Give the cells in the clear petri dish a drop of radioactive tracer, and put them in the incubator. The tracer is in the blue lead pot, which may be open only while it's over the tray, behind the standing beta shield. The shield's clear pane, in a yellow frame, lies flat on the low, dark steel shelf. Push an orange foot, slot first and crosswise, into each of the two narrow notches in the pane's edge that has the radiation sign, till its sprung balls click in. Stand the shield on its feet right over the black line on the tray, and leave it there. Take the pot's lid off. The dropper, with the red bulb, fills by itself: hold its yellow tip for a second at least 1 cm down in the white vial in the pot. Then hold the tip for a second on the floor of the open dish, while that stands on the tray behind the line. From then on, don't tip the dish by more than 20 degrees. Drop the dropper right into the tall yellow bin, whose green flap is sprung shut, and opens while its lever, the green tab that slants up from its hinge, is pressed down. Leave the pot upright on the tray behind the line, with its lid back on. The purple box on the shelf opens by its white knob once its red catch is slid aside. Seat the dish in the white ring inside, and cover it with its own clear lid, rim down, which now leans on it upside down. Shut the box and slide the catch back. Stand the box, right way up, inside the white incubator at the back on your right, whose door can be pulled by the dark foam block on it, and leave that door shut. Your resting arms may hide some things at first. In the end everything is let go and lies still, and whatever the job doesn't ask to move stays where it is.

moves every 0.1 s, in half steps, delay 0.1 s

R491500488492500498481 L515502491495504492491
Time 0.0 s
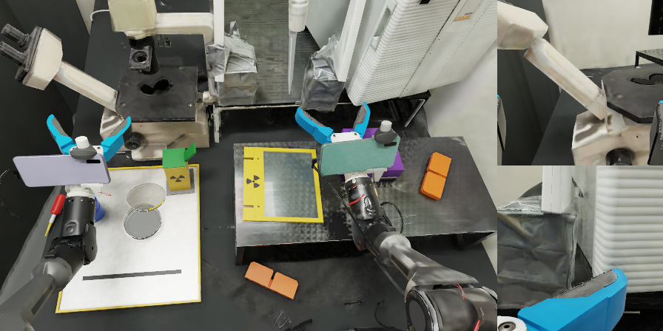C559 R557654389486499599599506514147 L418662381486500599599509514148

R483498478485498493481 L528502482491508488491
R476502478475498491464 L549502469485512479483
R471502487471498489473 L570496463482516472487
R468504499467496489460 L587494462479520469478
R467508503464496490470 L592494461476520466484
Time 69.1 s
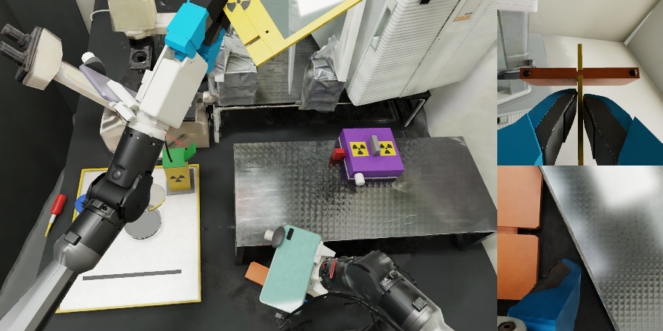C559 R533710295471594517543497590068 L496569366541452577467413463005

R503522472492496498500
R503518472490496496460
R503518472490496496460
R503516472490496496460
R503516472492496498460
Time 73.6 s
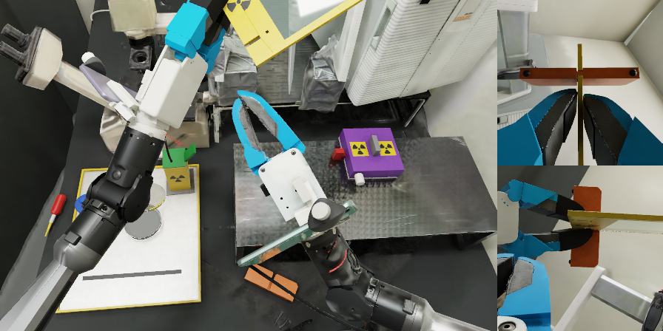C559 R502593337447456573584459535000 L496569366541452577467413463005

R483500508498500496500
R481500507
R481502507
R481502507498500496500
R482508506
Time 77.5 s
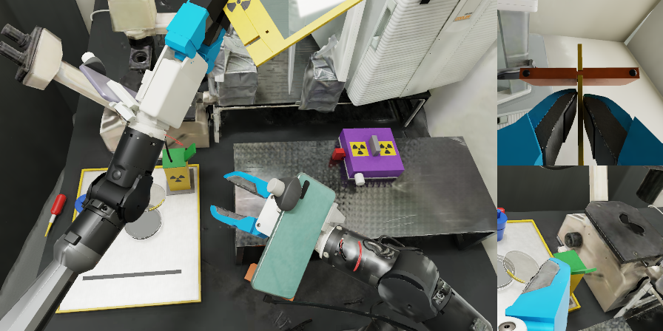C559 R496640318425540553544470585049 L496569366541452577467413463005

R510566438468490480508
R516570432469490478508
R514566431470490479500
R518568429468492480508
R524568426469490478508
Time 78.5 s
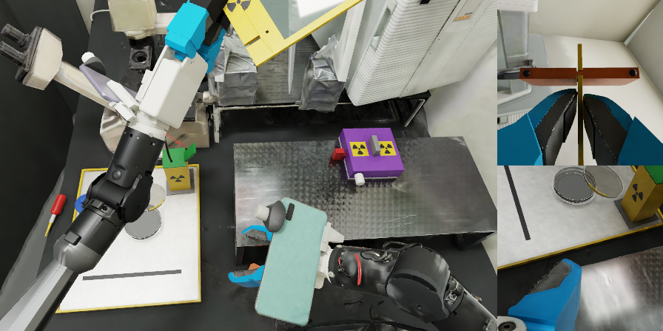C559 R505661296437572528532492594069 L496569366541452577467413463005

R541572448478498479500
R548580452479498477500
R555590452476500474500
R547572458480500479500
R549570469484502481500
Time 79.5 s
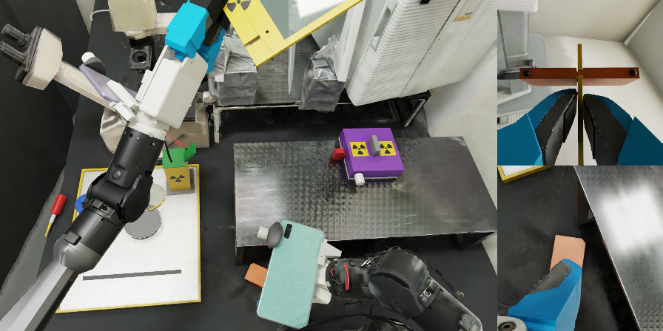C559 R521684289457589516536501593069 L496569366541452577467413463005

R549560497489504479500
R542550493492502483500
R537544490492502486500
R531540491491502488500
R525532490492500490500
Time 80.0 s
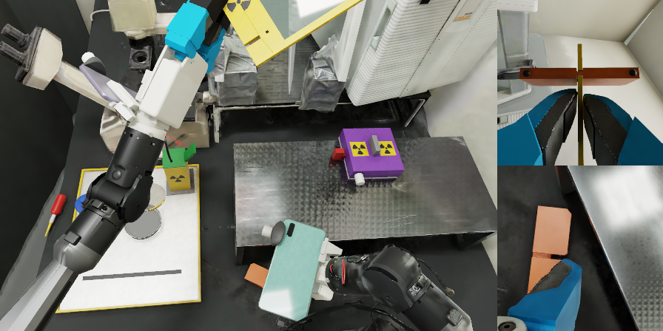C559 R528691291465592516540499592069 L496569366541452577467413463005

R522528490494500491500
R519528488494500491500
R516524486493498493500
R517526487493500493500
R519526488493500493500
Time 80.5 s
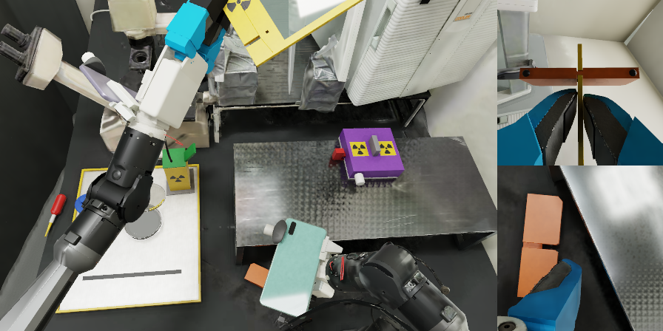C559 R530694292468593516541498591069 L496569366541452577467413463005

R514524485493500493500
R514526485493498493500
R517526484493500493500
R515524483493500493500
R513522482493498493500
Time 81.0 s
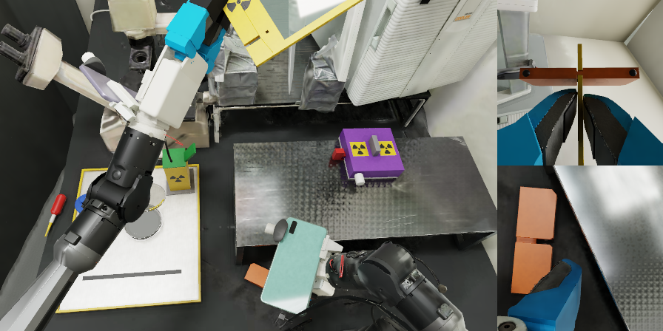C559 R531695293470594516542498591069 L496569366541452577467413463005

R510518483491498495500
R510518483493498496500
R509516482493498496500
R505516480492498498500
R505516480492498498500
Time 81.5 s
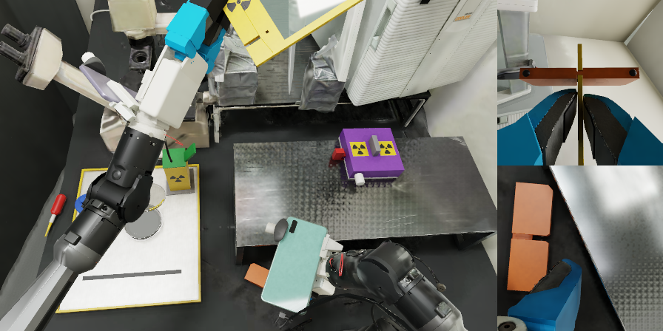C559 R533696294471594516542498591069 L496569366541452577467413463005

R505516480492498498500
R505516477492498498500
R503516476492498498500
R503516476492498498500
R503514476492498498500
R504514479492500498500
R504514479492500498500
R506532475490500496500
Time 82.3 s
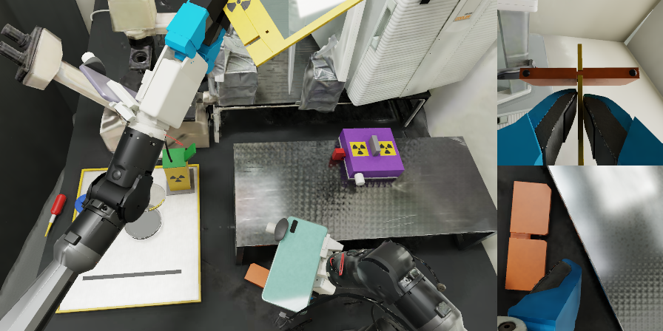C559 R533696294471594516542497591069 L496569366541452577467413463005

R507550474489500495500
R508564472489500495500
R508566472489500495500
R505550473489500498500
R501544475489498498500
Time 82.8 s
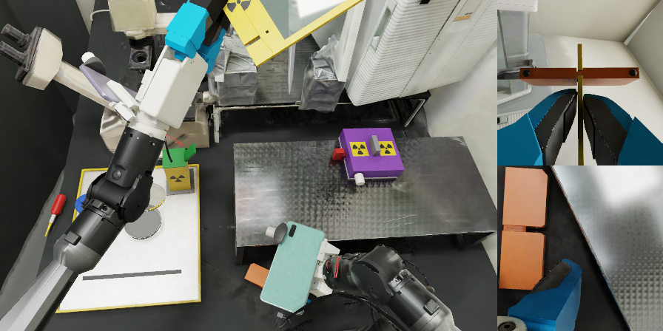C559 R534704293473595515544499590069 L496569366541452577467413463005

R499540476489498498500
R500536477492498498500
R502534478492500498500
R502532478492498498500
R505532477492498498500
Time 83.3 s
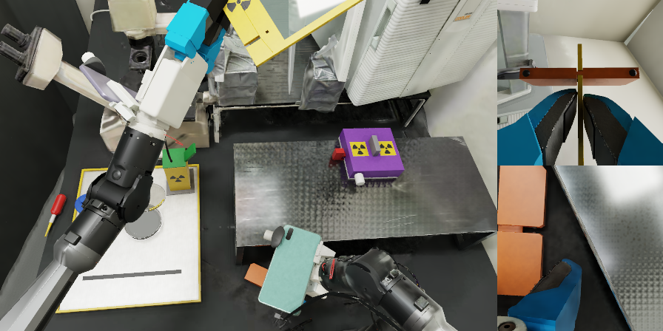C559 R534709294473595514544499590069 L496569366541452577467413463005

R503528476492498498500
R501526475491498499500
R501528475491498499500
R501530475492498498500
R503526476492498498500
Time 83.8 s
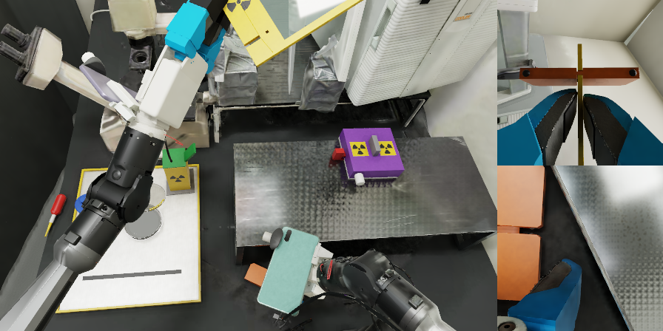C559 R533711294472595514543499590069 L496569366541452577467413463005

R506520475492500498500
R507520474490498496500
R507520469490498496500
R507518469490498496500
R507520469490498496500
R509520470490500496500
R508518472490498496500
R509520470490498496500
R509520470490498496500
R507520469490498496500
R507520469490498496500
R507520469490498496500
R509520470489500495500
R509520470489500495500
R508518472490498496500
R508518472490498496500
R508518472490498496460
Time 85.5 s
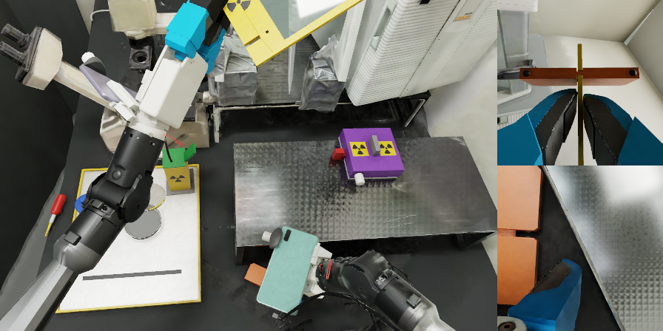C559 R533712294472595515543499590069 L496569366541452577467413463005

R508518472490500496460
R510520469489500495460
R513520468489498495460
R513520468489498495460
R513520468489498495460
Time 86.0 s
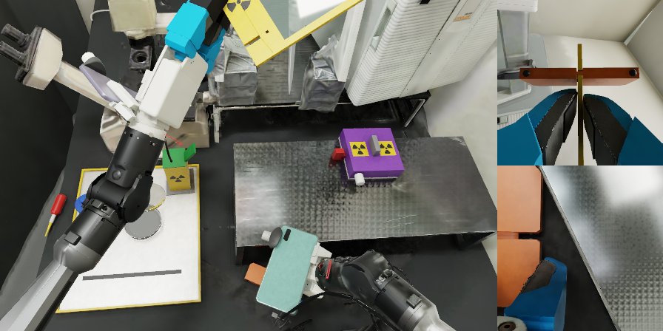C559 R532712295471595515544499590041 L496569366541452577467413463005

R511520467489498495490
R511520467489498495490
R513520468489498495490
R513520468489498495490
R511520467489498495490
R511520467489498495490
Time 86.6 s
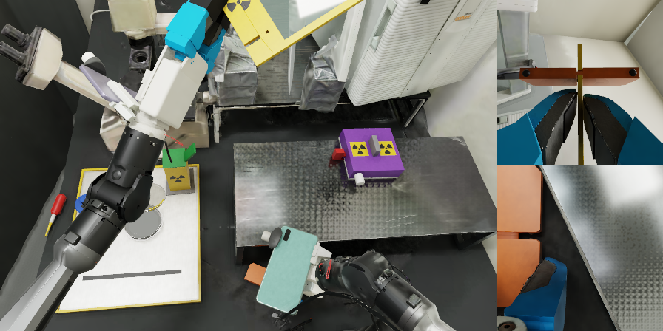C559 R532712295471595515543499590041 L496569366541452577467413463005

R513520468489500495490
R513520468489500495490
R511520467489500495490
R513520468489498495490
R513520468489498495490
R513520468490498494490
R511520467490500494490
R509500463489500495490
R506478459489500495490
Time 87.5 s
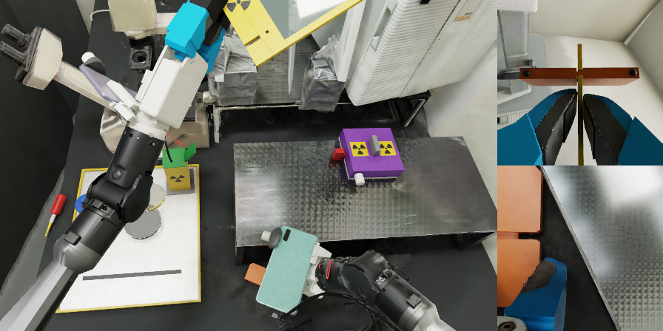C559 R532712295471595515544499590041 L496569366541452577467413463005

R505458454489498495490
R499440460491496495490
R472422469500492507490
R451414470504488517490
R427406469507484528490
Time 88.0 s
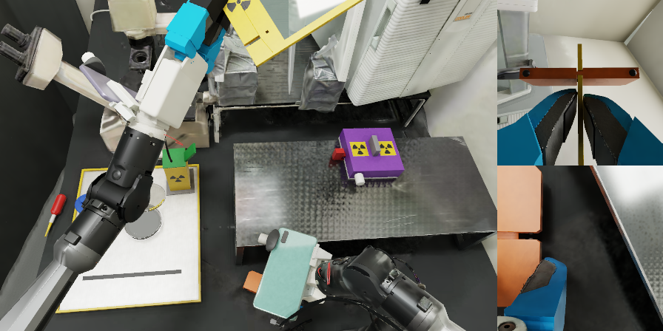C559 R530703288472595510541503591041 L496569366541452577467413463005

R411400469510482534490
R400392479514482539490
R399386489516484543490
R399380511521490546490
R401376524523492547490
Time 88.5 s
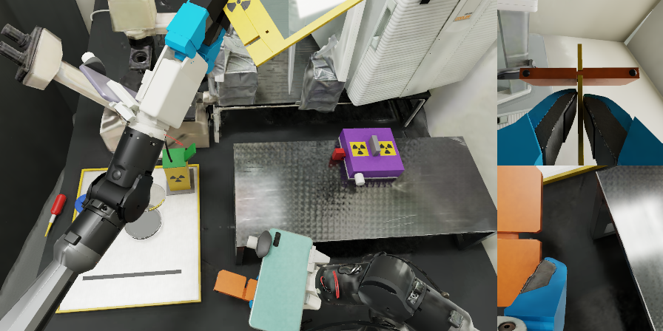C559 R513684286451586514530502595041 L496569366541452577467413463005

R405376536528496546490
R412376544531498545490
R420382554531500545490
R430388565534504544490
R440400571535506543490
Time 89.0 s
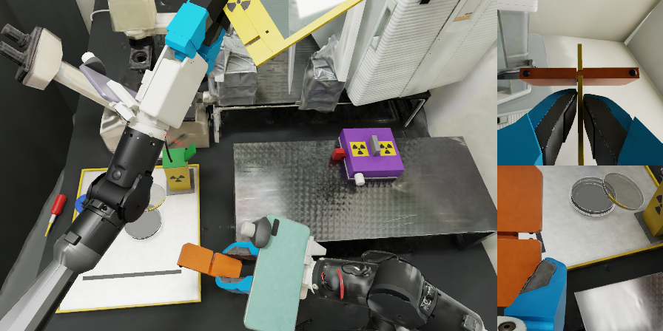C559 R496665295429565527529492595041 L496569366541452577467413463005

R450412573536510541490
R467426573536512536490
R479428576537516535490
R493428573540516534490
R502428569543518533490
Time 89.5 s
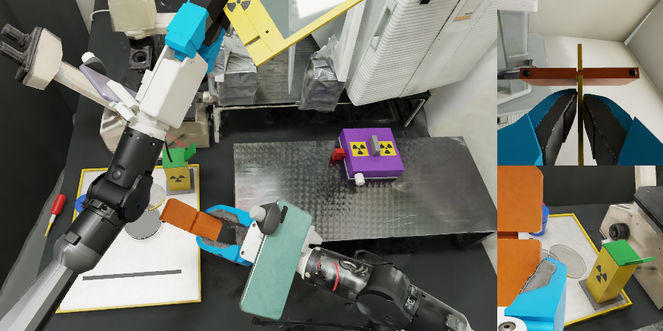C559 R488653311420539546541479589041 L496569366541452577467413463005

R513426562544518532490
R523422554544518532490
R535416543544520532490
R542410535543520533490
R552402527542520535490
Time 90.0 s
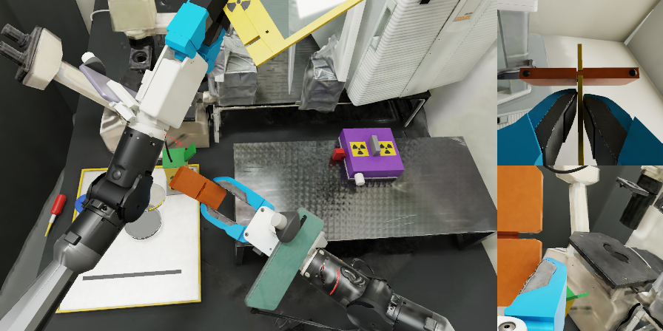C559 R491645323422510562556465575041 L496569366541452577467413463005

R556394520542520535490
R555382510542518535490
R555372506542520535490
R547360512537520532490
R537354520534522528490
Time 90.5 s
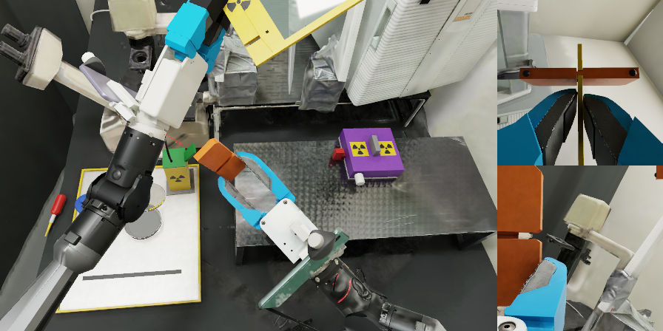C559 R500626327433476570573461557041 L496569366541452577467413463005

R517354529529520522490
R505348534525520520490
R496370533518516513490
R493394534512514507490
R496430526507510504490
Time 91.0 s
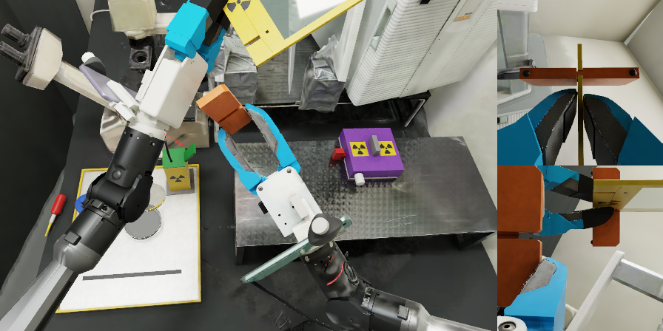C559 R500600334445458572583462541041 L496569366541452577467413463005

R495458516503506502490
R495474511
R498476508
R498474508503502502490
R497472505
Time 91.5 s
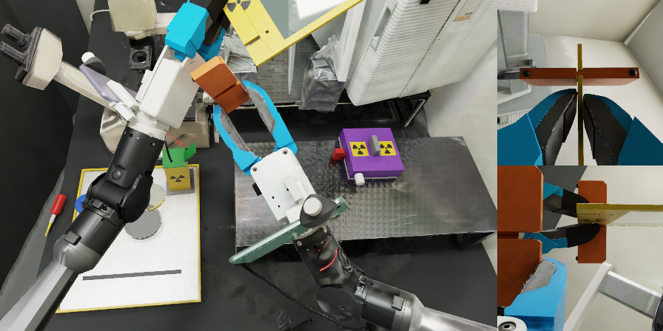C559 R499594338448456573585462537041 L496569366541452577467413463005

R497470505
R498466503504502500490
R499472502
R499478497
R501484498
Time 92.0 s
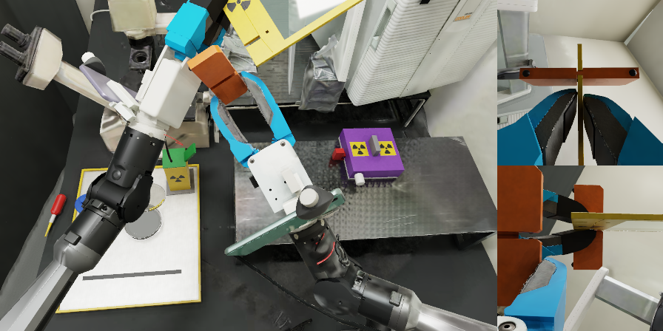C559 R498591339449456574585462536041 L496569366541452577467413463005

R502484497
R502484497
R502484497
R502482497
R502482497
R502482497
R502484497
R502484497
R502486497
R502488497
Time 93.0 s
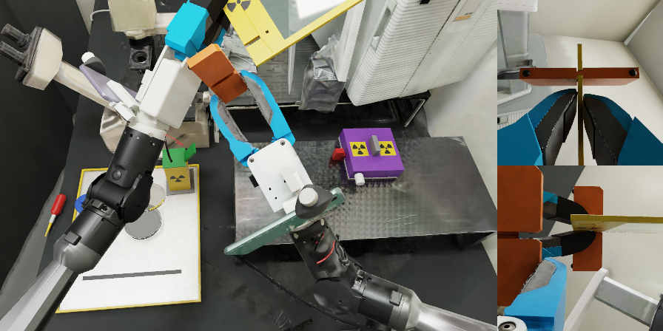C559 R498591339449456574585461536041 L496569366541452577467413463005

R502488497
R502488497
R502490497
R502488497
R502490497
R502490497
R501492498
R501492498
R502492497
R500492496
R500492496
R500492496
R500492496
R500492496
R502480501502498501490
R504470505502494501490
R505466508502494501490
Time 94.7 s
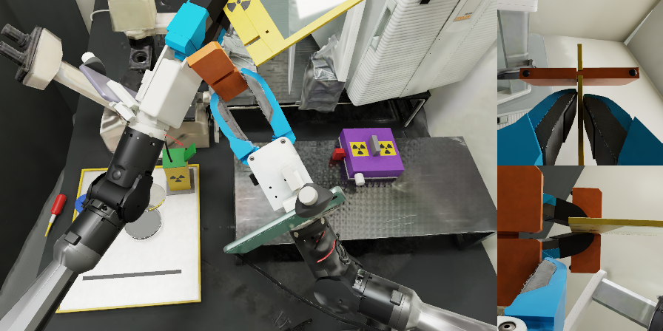C559 R498590340449456574585461535041 L496569366541452577467413463005

R505464503502492501490
R505470496502494501490
R507478493
R505484491
R507486493
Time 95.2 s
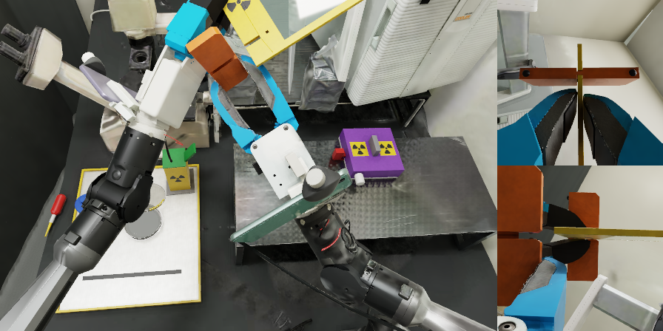C559 R498587342446457572583460538041 L496569366541452577467413463005

R507484493
R509484494
R509484494
R509484494
R507484493
R507484493
R509484494
R509484494
R507484493
R507484493
R507484493
R512482491
R516478489
R521476489
R522474490505500503490
R522474495505500503490
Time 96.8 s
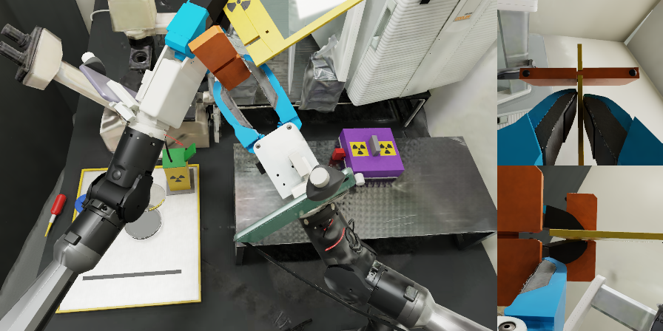C559 R499586342446457572583460538041 L496569366541452577467413463005

R521476496
R521478496
R522478495
R522476495
R520476494
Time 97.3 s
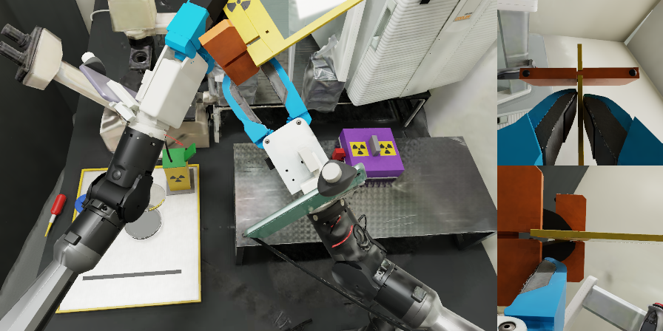C559 R502584343446457572583459538041 L496569366541452577467413463005

R524474496
R524474499
R522476499
R520476498
R523476498
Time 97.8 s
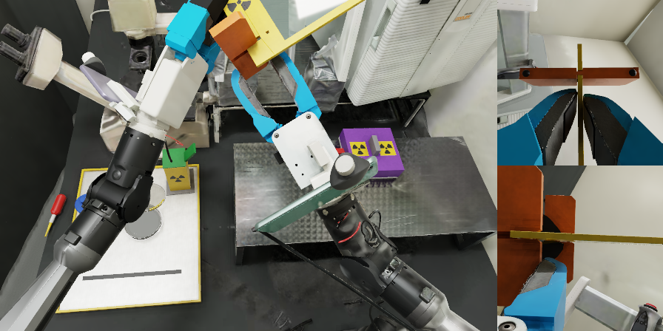C559 R505582344446456572583459538041 L496569365541452577467413463005

R525474497
R527472498505502503490
R525472497509504501490 L497500501
R523470493505498508490
R528464493499494516490 L496500502
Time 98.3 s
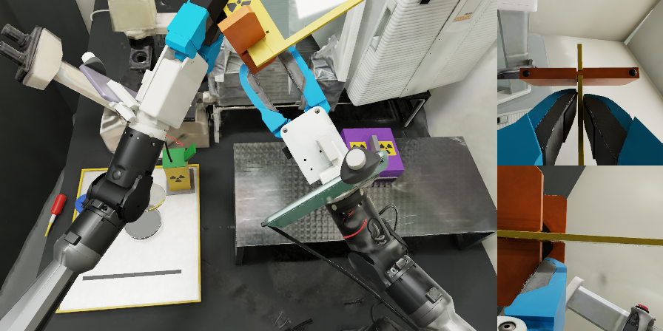C559 R508581345446456572583458537041 L496569365541452577467413463005

R533460492504500512490 L493500503
R537454493511508505490 L492500505
R537452490509506508490 L491500504
R524458484502496515490 L491502504
R524458484507500511490 L491502504
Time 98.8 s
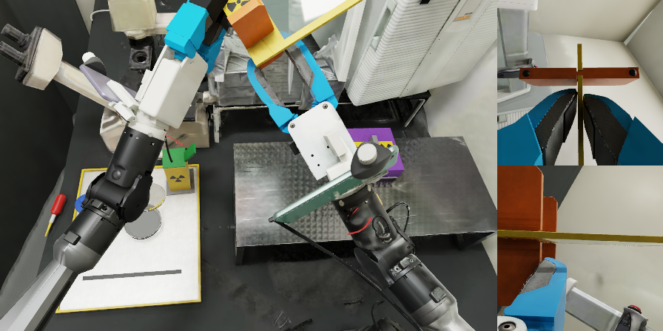C559 R510579346447456572584460537041 L496569365541452577466413464005

R527456483513508506490 L491502504
R527456483509504508490 L492502505
R522458483502496515490 L492502505
R524460484502496515490 L492502505
R526458485508502510490 L492502505
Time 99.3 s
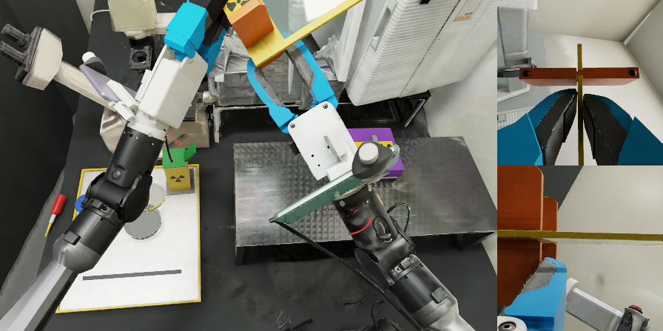C559 R510579345447456572584460538041 L496569365541451577466413464005

R520466486509504505490 L495502504
R515474491507502504490 L498502503
R510484492504500505490 L498502503
R507490493502500504490 L498502503
R505490491 L501504503
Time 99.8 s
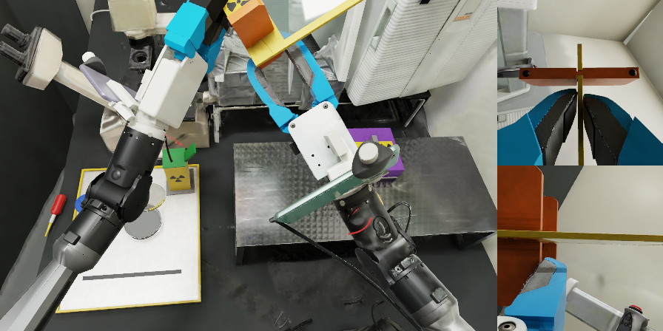C559 R510579346446456572583460538041 L496569365541451577466413463005

R501494494501500503490 L501504503
R500500496 L502502501
R499504497499498502490 L503504502
R500502496 L503504502
R499500494 L503504502
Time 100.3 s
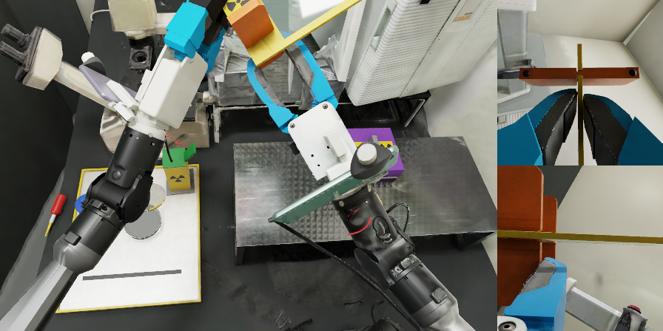C559 R510579346447456572584459537041 L496569365541451577467413463005

R501494494 L502504501
R506490494500498504490 L502502501
R506490494
R506492494 L501504503
R506492494 L501504503
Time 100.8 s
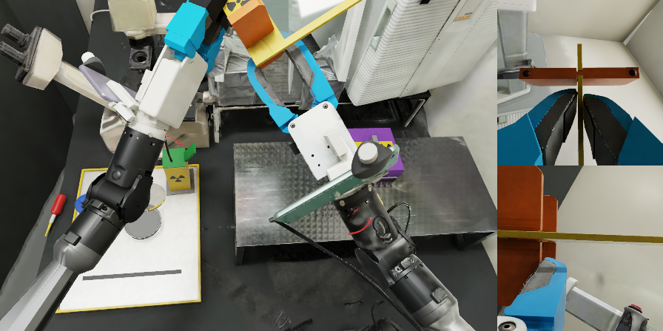C559 R510579346446456572584460537041 L496569365541451577467413463005

R506490494 L501504503
R506490494 L501504503
R506490494 L501504503
R506490494
R506490494
R506490494
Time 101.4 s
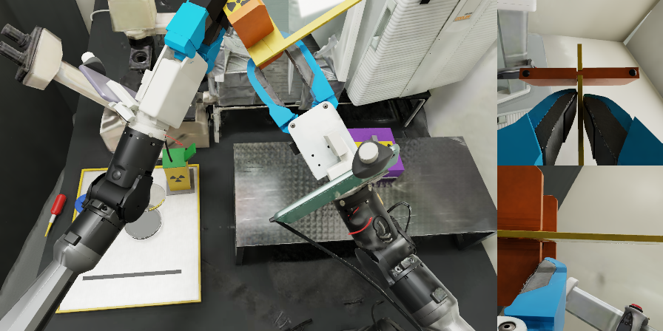C559 R510579346446456572584460538041 L496569365541451577467413463005

R506492494
R504492493
R503490495
R503492495
R503490495503500502524
R503492495503500502524
R504490493503500502520
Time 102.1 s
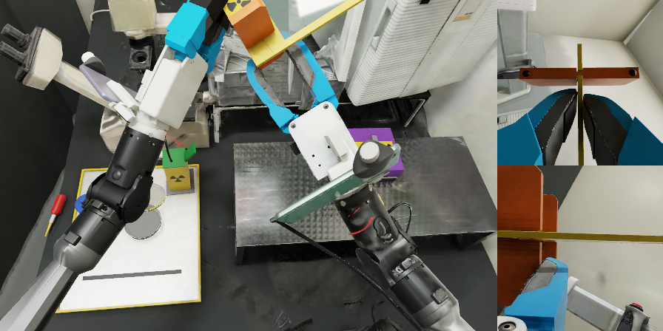C559 R511579345446456572584460538051 L496569365541451577467413463005

R503494495
L498494499
L498494499
L498494499
R513510482 L498494499
R525522466 L498494499
R532550459493498503500 L498494499
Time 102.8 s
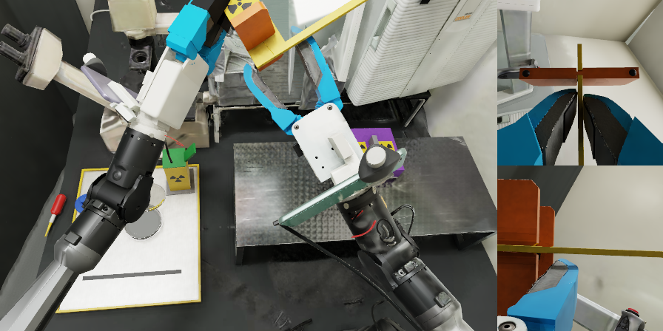C559 R512578343447454571584461537063 L496570366541452578468413464005

R530574462488496504500 L498494499
R517564480487496502500 L498494499
R503562502483496504500 L487494483503504502496
R495562516480494506500 L475494468505506503496
R493568524474494508500 L460500459503508507496
